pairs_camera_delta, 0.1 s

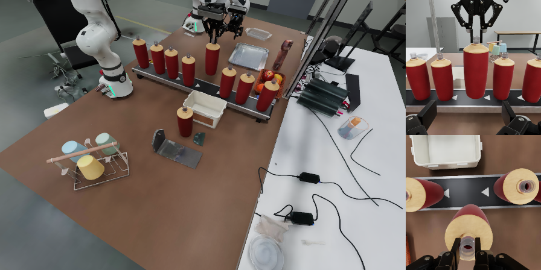R 58 -518 921, -5 59 80, -90 -37 22, 23. L 157 -634 1085, -43 84 -32, -90 -38 21, 88. Camera 772, 6 -59 -81

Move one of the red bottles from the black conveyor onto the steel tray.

R: position x=+29 y=-42 z=+11 rotation rx=+0.4 ry=-0.8 rz=+0.4 grip=-23 | L: rotation rx=+0.0 ry=+0.0 rz=+0.0
